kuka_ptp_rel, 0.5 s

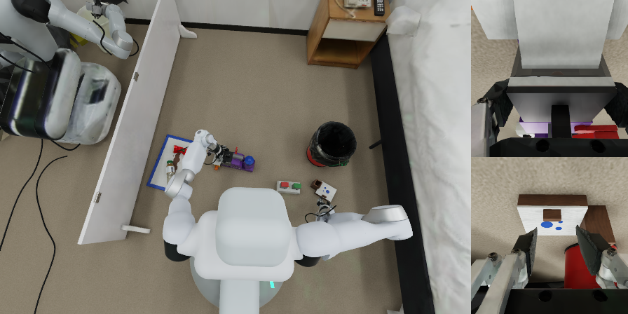R joints -1 17 -111 97 -61 -42 -23, 248 -528 91, 53 -31 -79, 51 86 0, 43. L joints 20 -75 5 -41 -148 11 -72, 508 102 66, -8 -46 -89, 98 -19 1, 77. Camera 29 30 1491, 32 1 -95, 5 -100 0

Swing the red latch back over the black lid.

R: GRIP(44.3)
L: PTP_REL {A1 3.37, A2 7.42, A3 -0.34, A4 -20.86, A5 1.54, A6 -8.06, A7 -5.35}
L: GRIP(100.9)
